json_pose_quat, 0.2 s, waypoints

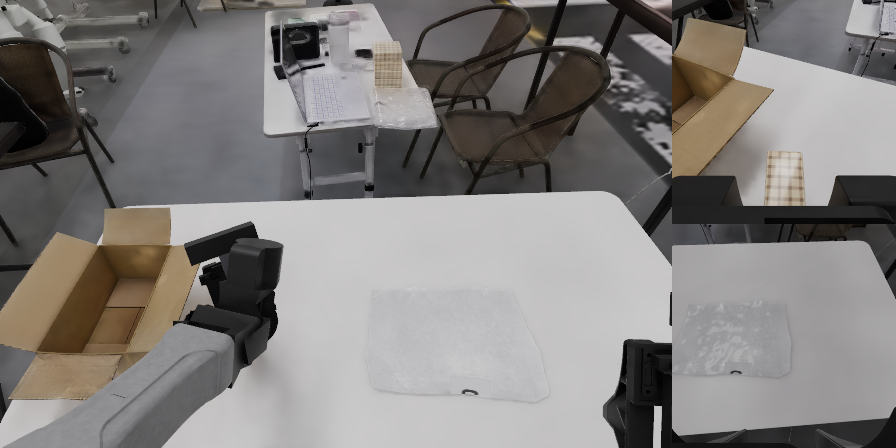R 332 -257 228, 74 -2 -67, -1 -100 2, 58. L 544 215 98, 75 43 -51, 49 -87 0, 21. Camera 157 23 655, 72 6 -70, 5 -100 -3
{"right": {"position": [0.332, -0.257, 0.228], "rotation": [0.011, 0.914, 0.000, 0.405], "gripper": 0.058}, "left": {"position": [0.544, 0.215, 0.098], "rotation": [0.128, -0.840, -0.221, -0.479], "gripper": 0.021}}

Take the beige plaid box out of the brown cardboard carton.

{"left": {"position": [0.544, 0.215, 0.088], "rotation": [0.129, -0.842, -0.220, -0.476], "gripper": 0.018}}
